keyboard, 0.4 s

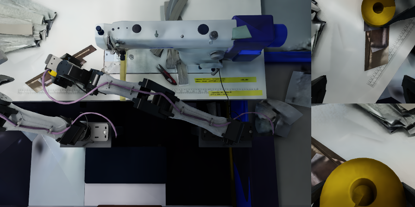R -425 828 241, -82 44 36, 40 0 91, 78. L -552 698 200, 31 93 21, 54 2 -84, 85. Camera 853, -2 99 11, 100 2 0

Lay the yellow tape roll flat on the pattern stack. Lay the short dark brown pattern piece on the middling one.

R> r2 z12
